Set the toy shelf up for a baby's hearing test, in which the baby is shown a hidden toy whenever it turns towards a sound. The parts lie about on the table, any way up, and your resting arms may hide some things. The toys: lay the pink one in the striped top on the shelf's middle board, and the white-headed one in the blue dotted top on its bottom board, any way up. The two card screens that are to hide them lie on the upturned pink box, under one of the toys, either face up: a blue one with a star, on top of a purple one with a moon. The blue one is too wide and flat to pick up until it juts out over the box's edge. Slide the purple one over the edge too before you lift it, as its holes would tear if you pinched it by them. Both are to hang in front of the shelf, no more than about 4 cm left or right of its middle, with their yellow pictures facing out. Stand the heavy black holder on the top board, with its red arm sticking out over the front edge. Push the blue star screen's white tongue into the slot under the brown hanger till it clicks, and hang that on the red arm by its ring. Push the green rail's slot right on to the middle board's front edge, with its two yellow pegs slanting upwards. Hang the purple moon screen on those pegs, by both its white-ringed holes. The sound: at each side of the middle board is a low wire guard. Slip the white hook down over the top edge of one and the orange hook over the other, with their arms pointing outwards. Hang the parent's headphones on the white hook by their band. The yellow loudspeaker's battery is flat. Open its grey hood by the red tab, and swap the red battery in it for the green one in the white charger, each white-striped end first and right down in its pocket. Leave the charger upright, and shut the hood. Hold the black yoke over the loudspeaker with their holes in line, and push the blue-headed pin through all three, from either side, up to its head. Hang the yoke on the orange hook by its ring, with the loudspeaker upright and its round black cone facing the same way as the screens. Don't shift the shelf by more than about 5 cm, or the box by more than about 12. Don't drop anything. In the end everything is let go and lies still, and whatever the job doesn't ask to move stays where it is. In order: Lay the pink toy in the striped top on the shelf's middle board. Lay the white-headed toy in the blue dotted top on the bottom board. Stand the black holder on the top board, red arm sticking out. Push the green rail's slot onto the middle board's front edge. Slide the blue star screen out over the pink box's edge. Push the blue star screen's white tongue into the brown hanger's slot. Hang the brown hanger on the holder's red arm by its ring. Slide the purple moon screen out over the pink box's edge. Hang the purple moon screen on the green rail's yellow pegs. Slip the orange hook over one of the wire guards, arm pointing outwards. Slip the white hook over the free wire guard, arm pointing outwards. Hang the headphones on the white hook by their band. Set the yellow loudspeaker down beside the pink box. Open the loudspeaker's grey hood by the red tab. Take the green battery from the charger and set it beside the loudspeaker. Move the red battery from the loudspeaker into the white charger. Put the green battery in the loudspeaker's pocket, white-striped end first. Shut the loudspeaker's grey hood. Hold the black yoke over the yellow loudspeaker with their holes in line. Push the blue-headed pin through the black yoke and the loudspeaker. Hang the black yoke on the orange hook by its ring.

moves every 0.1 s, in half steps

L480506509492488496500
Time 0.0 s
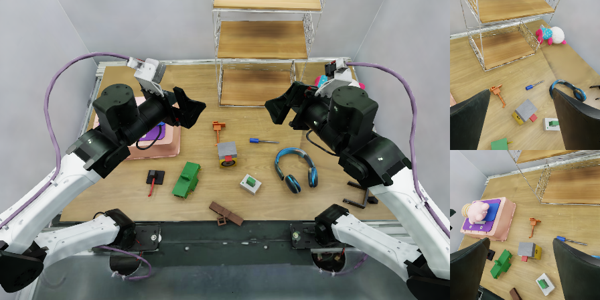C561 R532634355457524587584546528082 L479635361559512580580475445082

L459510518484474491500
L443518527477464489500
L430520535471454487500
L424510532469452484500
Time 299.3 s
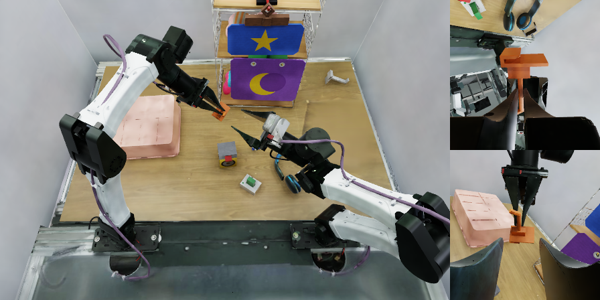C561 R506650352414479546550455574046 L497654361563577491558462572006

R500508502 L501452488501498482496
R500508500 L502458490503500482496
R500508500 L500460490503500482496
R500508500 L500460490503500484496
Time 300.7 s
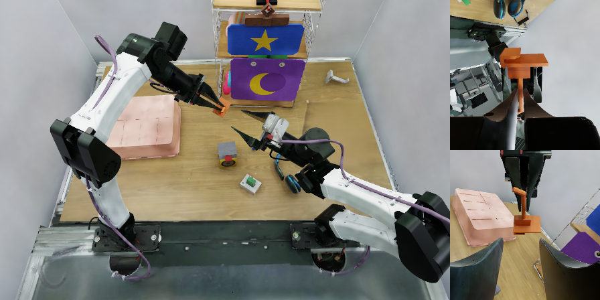C561 R506650352414480546550455574046 L497647360569572492553457573006

L500506502
L500506502
L500506502
R490500508 L500506502
R479498513498500500500 L500506502
R469494521 L500506502
R467478524502504504500 L500506502
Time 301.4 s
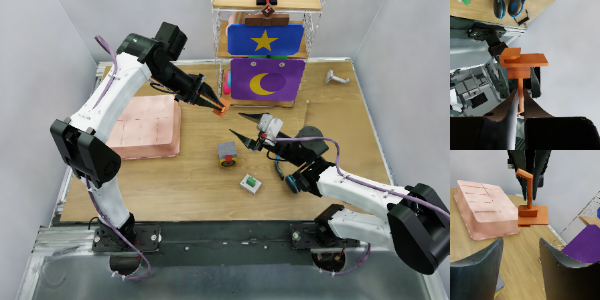C561 R504656354413486547548457577046 L497647360569572492553457573006

R467456524508504508500 L500504502
R469442525511504511500 L500504502
R479440519513504511500
R481442517513504511500
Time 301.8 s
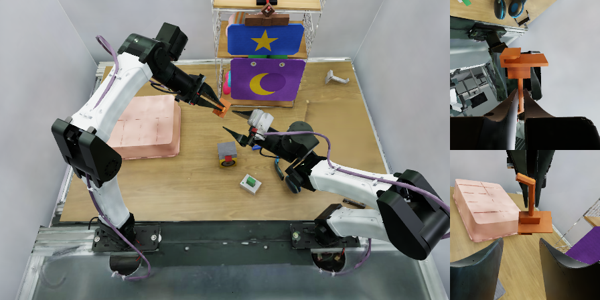C561 R500657357413487548548459577046 L498648360569572491554457573006

R481444515513502511500
R479446515513502511500
R479448517513502511500
R479448513513502511500
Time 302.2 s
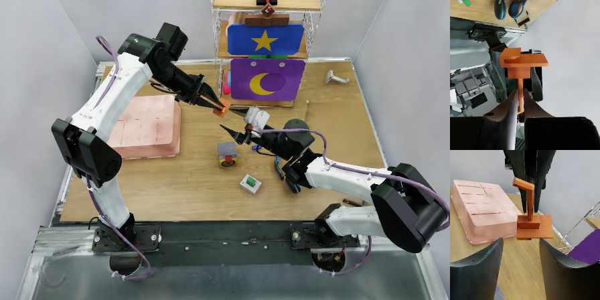C561 R497657359413488548549459577046 L497648360569572492554457573006

R479444515513502511500
R481442511513502511500
R486440507515500511500 L502496496
R488440505515500511500 L504496494
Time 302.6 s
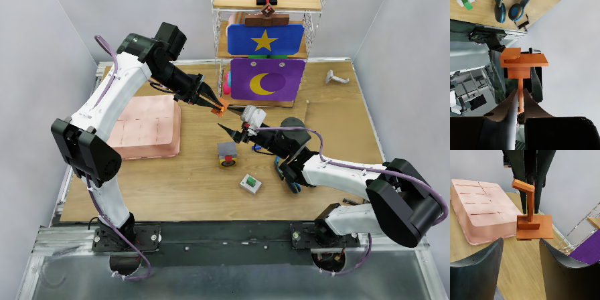C561 R496658360414488549549459577046 L497649361568573493553458573006

R490440504515500511500 L504494492
R490438504515500511500 L504494494
R490440502515500511500 L504496494
R490440502515500511500 L502496494
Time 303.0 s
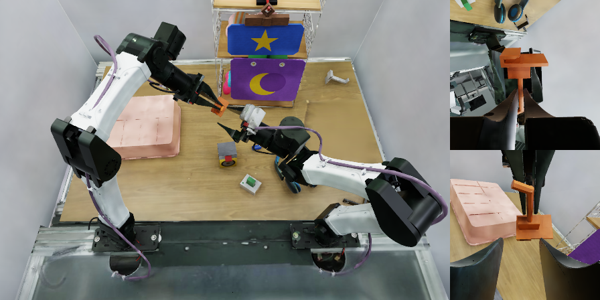C561 R496658361414489549549460577046 L496649361568573493553457573006

R492442500515500511500 L504496492
R494444498517498511500 L504496490
R496448494517496511500 L504496490
R498464492512496509500 L504498490
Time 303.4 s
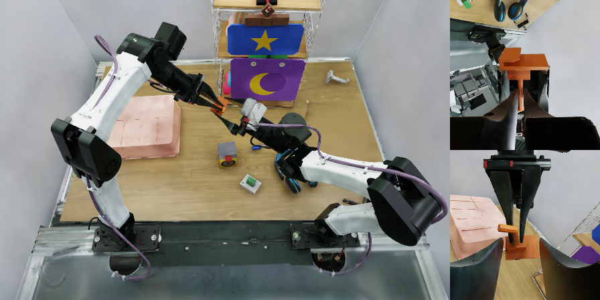C561 R494646361415476548553455572046 L497648360569572492553458573006

R502516494 L500498496
R504554500485500489500 L496500508
R506558502485502487500 L494500510
R504556502485502487500 L496500508
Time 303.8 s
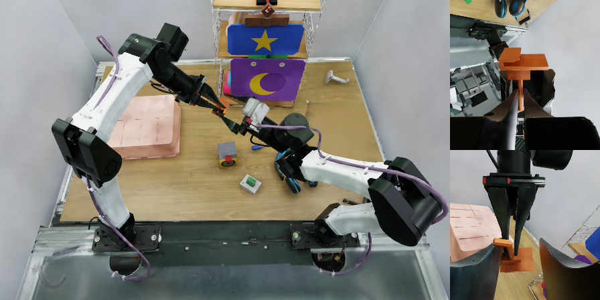C561 R494644361415474546553454572046 L498648359569572490554458573006

R504552502485502489500 L496500506
R504536504488502491500 L498500506
R504522504492502496500 L498500506
R502508502 L498500506
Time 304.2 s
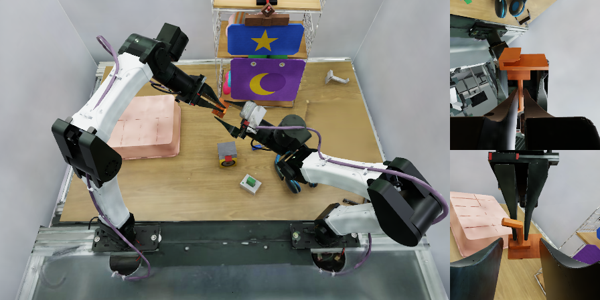C561 R494650360414481547551456574046 L498648359569572490554458573006

L498500506
L498500506
R502496500 L498500506
R502496500 L498500506
L498500506
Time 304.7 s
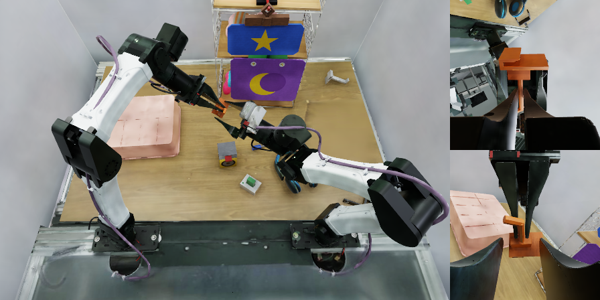C561 R494651360414481548550456574046 L498648360569572491554458573005

R500496500 L498500504
R500496500
hold
R502496502
R500496502
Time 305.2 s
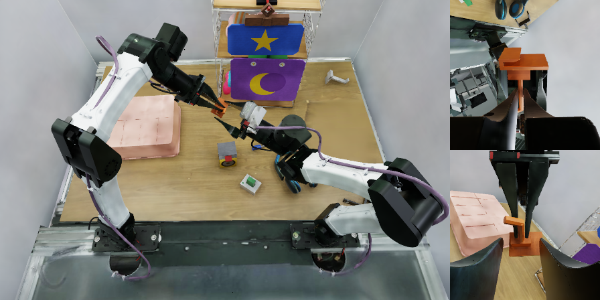C561 R494650360414481548551456574046 L497648360568572491554458573005

R500496502500500502460
R500498500500500502460
R500496502502500500466
R500496500502500500476
